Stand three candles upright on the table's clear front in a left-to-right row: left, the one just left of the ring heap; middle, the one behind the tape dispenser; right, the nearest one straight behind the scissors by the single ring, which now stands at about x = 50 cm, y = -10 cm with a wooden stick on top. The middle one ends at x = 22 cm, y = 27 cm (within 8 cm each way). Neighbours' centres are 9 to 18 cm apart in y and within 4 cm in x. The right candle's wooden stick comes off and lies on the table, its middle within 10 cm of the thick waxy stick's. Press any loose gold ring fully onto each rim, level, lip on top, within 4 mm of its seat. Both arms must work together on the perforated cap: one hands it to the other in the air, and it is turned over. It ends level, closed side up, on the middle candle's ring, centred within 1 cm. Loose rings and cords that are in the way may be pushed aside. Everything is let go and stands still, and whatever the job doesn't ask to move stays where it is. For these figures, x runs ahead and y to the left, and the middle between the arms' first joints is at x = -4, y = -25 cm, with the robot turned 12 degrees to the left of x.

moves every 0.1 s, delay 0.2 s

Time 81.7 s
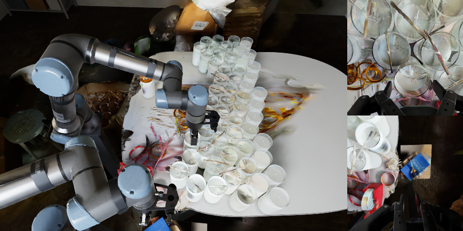C555 R482694287500600500491500400028 L526718370500600500496500400088

hold
L500503500
L500505500
L500507500
L500508500
L500511500
L500514500
L500515500
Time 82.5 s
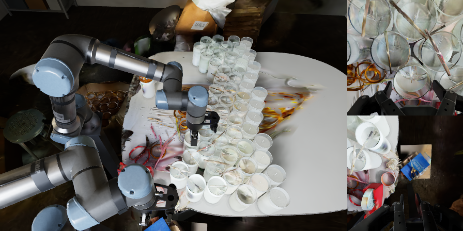C555 R482694287500600500491500400028 L526719370500600500496500400088

L499516500
L499512500
L499508500
L500505500500500500473
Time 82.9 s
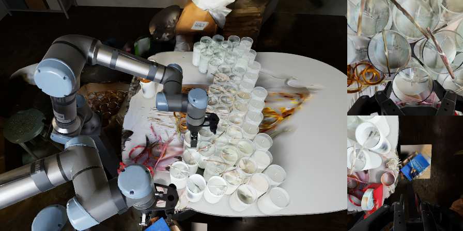C555 R482694287500600500491500400028 L526722370500600500496500400088

L500504500500500500473
L500503500500500500473
hold
L500501500500500500479
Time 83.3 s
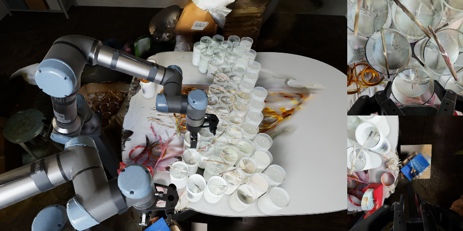C555 R482694287500600500491500400028 L526724370500600500496500400085

L499501500500500500479
L499497500500500500479
L498493500
L497480500
L495468500
L495455501
L494446503
